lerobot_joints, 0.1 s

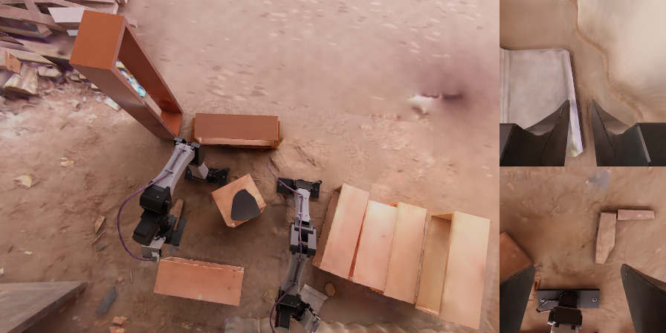R joints -11 86 110 -88 -5 -9, 274 -273 301, 46 0 -89, 0 -100 0, 87. L joints -4 139 109 -33 -51 -57, 542 308 26, 33 75 -57, 91 -40 0, 21. Camera 244 23 1340, -23 -3 -97, -14 99 0
{"right_j1.pos": -10.8, "right_j2.pos": 85.7, "right_j3.pos": 110.3, "right_j4.pos": -87.5, "right_j5.pos": -4.9, "right_j6.pos": -9.4, "right_grip.pos": 100, "left_j1.pos": -3.7, "left_j2.pos": 139.1, "left_j3.pos": 109.1, "left_j4.pos": -33.3, "left_j5.pos": -51.0, "left_j6.pos": -57.1, "left_grip.pos": 25}

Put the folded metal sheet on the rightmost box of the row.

{"right_j1.pos": -10.8, "right_j2.pos": 85.7, "right_j3.pos": 110.3, "right_j4.pos": -87.5, "right_j5.pos": -4.9, "right_j6.pos": -9.4, "right_grip.pos": 100, "left_j1.pos": -3.6, "left_j2.pos": 138.9, "left_j3.pos": 106.6, "left_j4.pos": -32.0, "left_j5.pos": -50.9, "left_j6.pos": -56.9, "left_grip.pos": 19}
